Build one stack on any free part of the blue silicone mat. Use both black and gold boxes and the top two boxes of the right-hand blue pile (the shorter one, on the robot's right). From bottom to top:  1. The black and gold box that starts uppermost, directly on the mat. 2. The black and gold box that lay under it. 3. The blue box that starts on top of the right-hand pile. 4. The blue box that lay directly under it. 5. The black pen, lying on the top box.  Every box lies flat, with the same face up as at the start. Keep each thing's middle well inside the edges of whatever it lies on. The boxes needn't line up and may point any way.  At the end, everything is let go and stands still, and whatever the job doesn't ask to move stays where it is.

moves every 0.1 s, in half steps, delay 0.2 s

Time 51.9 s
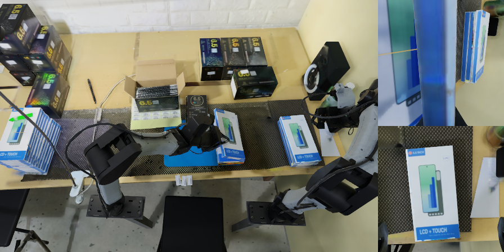C563 R624677344496592540600502505098 L543707338582554519554416507010

L510504504504508494491
L510504504504508494491
L510504504504508494491
L508506502502508496491
L506504502502506498491
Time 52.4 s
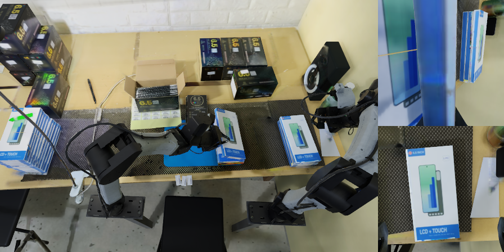C563 R624677344496592540600502505098 L543707338583553518553415506010

L504498500
L504498498
L504496500
L502498502
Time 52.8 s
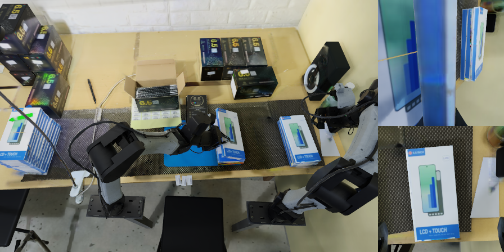C563 R624677344496592540600502505098 L543708338584552516552415504010

L502498502
L502496502
L502496502
L502496502
L502496502
L502496502
L502498502500500500540
L502496502500500500540
L502498502500500500540
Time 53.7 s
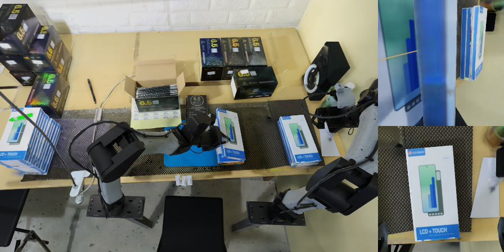C563 R624677344496592540600502505098 L544708338584552516552415503021

L498504500498500500536
L498506498498500502529
L496506498498500502511
L498506498
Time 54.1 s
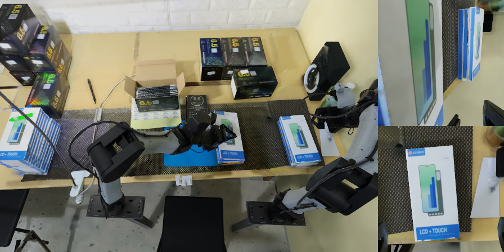C563 R624677344496592540600502505098 L544707339584551517551414503083

L498506498
L498506498
L498506498
L498506498
L498506498
L498504498
L498504498
L498504498
L486496495
L474490493
L450476490
L427462484
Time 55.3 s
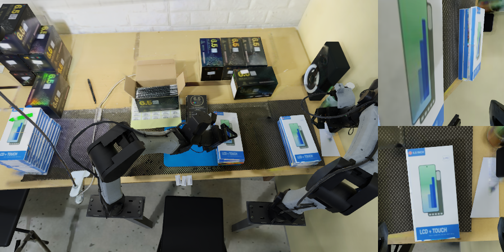C563 R624677344496592540600502505098 L544707339584551516551414503083

L390448495502498502500
L368444505504500504500
L343454516502500510500
L329470516497502516500
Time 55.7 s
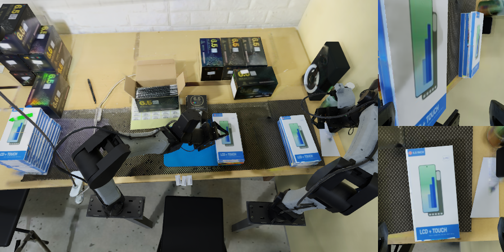C563 R624677344496592540600502505098 L530700341584551519551414505083

L322486505495504520500
L322494495491508522500
L326494487489510519500
L332482490489512517500
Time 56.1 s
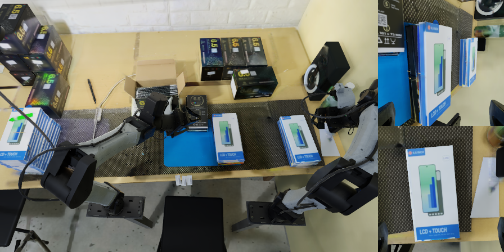C563 R624677344496592540600502505098 L501693351579554527555417507083

L338468492493514514500
L344462488495516514500
L350480491489514515500
L356496491485512517500
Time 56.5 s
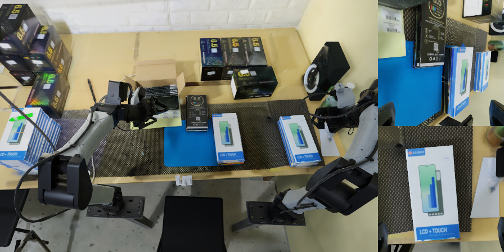C563 R624677344496592540600502505098 L471687360573561532562422509083

L366508499483510521500
L371510508485506525500
L379520522484502531500
L378530532484496539500
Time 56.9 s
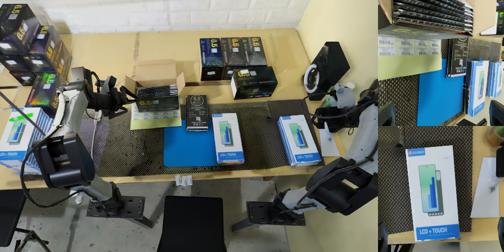C563 R624677344496592540600502505098 L442685370563570534571430511083

L384544542482490543500
L387552550482486547500
L389558557481482551500
L387560564483478553500
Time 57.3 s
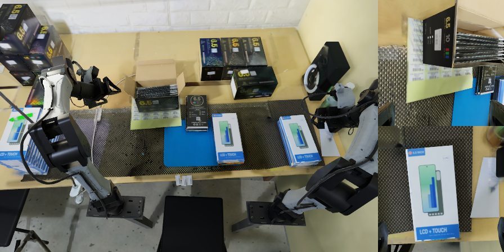C563 R624677344496592540600502505098 L426689380549580536581443516083

L380560570485474555500
L376558578487472557500
L374556580489470558500
L374554580491470558500
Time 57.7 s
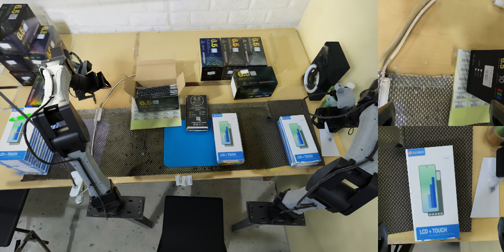C563 R624677344496592540600502505098 L407699396521591536591469526083

L389546567491472552500
L401538557492474546500
L426528534492478536500
L445518519491480528500
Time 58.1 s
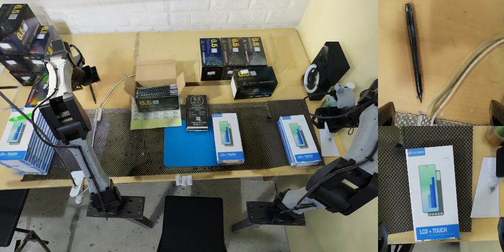C563 R624677344496592540600502505098 L393706408499593536593488534083

L466514500491484518500
L480508493491488512500
L491512484490490507500
L495512484490492505500
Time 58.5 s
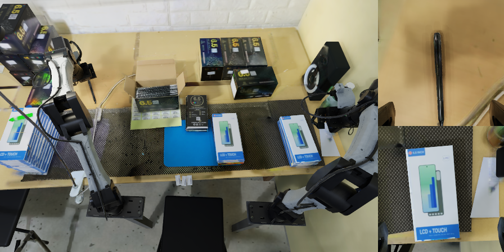C563 R624677344496592540600502505098 L386707412488592537592496539083

L495512486490492505500
L497512486490492503500
L499512486492494504500
L503510488492496502500
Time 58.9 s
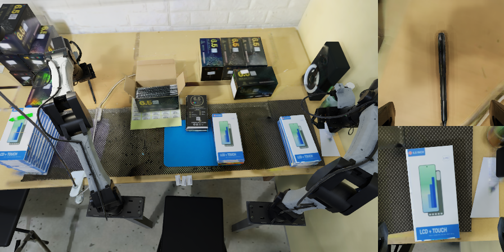C563 R624677344496592540600502505098 L385707412486592536591498541083

L504508490494498500500
L506508492
L502506496
L502504498
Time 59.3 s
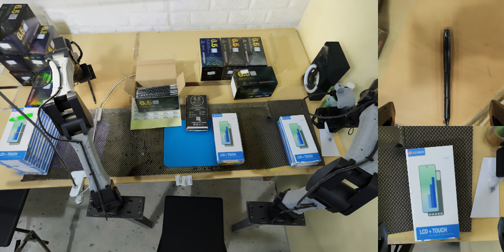C563 R624677344496592540600502505098 L386707410485593533591500542083

hold
hold
hold
L500512502500502500460
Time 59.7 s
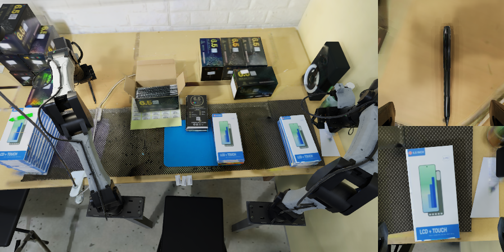C563 R624677344496592540600502505098 L386708410485593532591500542083

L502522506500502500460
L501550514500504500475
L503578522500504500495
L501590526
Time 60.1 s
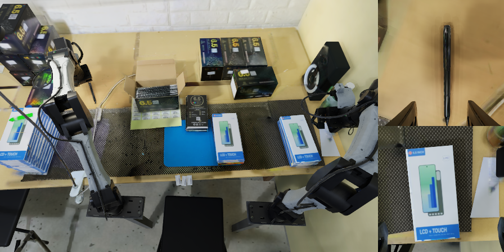C563 R624677344496592540600502505098 L386711410485594531591500542041

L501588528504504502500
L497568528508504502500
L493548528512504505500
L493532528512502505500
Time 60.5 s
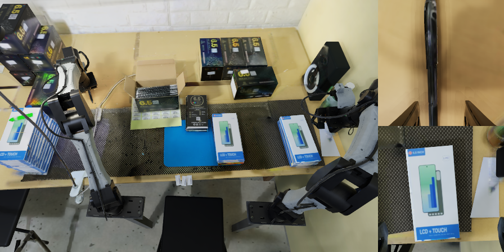C563 R624677344496592540600502505098 L387725411487595527591501541040

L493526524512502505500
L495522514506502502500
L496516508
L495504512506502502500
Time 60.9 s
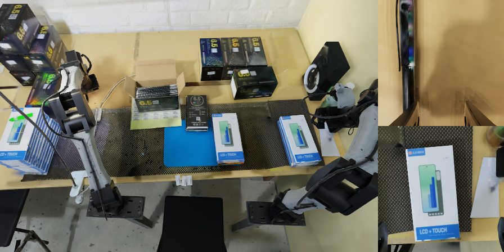C563 R624677344496592540600502505098 L386729413486594530591500541040

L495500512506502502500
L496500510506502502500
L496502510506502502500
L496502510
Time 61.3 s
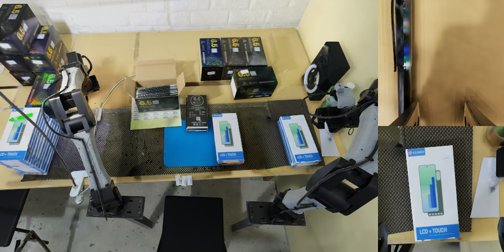C563 R624677344496592540600502505098 L386729413486594530591500541040

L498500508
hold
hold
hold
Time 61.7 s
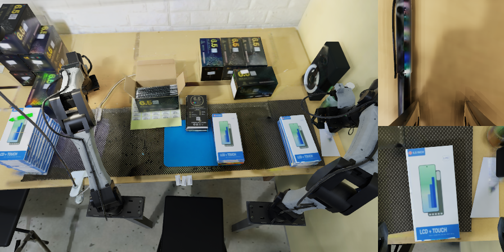C563 R624677344496592540600502505098 L386729415485593533591500541040

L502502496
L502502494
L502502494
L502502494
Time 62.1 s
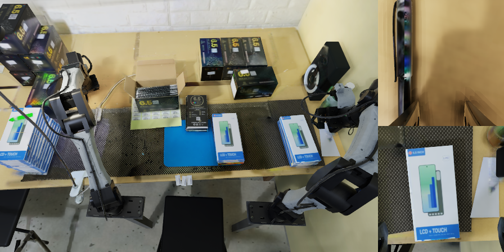C563 R624677344496592540600502505098 L386729415484593534591501541040

L502502494
L502502494
L502492494
L502480494
L498462494
L496444494
L476442491498504498500
L458444494502506500500
L450466496504506500500
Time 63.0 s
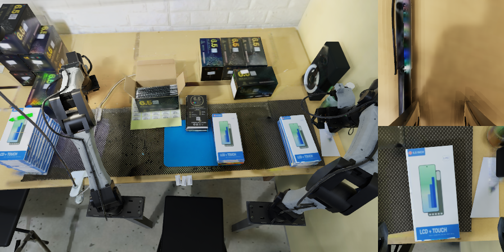C563 R624677344496592540600502505098 L386727413485594531592501539040

L452492494
L472512499
L490526507504504498500
L499532512504504498500
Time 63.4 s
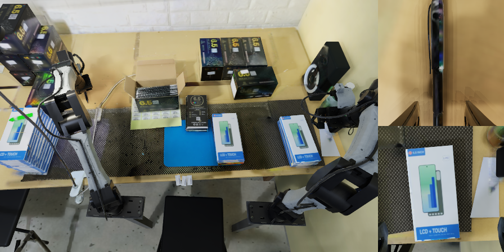C563 R624677344496592540600502505098 L378725411485594531592502539040

L499530516506504498500
L499512522508502498500
L497500522508502498500
L499500516506502498500
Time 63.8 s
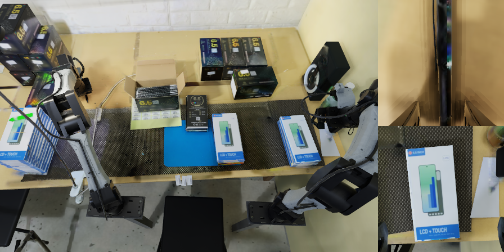C563 R624677344496592540600502505098 L379729410485594530592502538040

L499500516506502498500
L499502516506502498500
L499502516506502498500
L499502516506502498500
L499500514506500498500
L499500512
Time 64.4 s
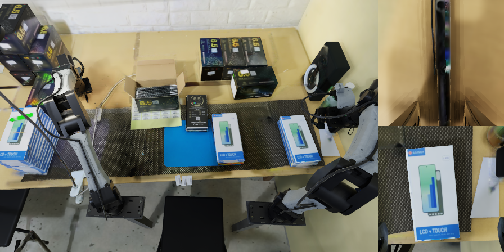C563 R624677344496592540600502505098 L379729411486594531593502538040

L500500508
L498500506
L498500504
hold
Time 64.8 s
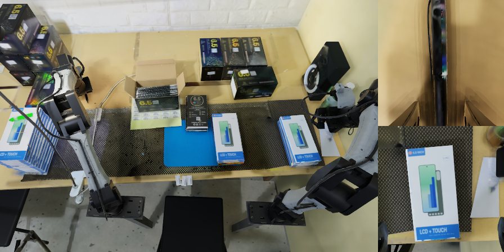C563 R624677344496592540600502505098 L379729412486593533593501537040

hold
hold
L500500500500500500460
L500500500500500500460
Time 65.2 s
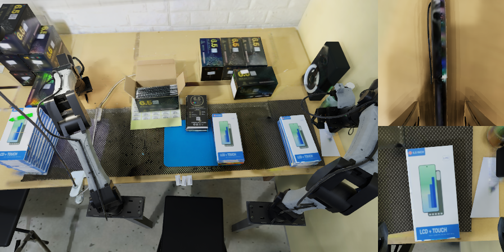C563 R624677344496592540600502505098 L379729412486593533593501537028

L502502498498500500484
L502500496498500500491
L502500496498500500491
L500500496498500500491
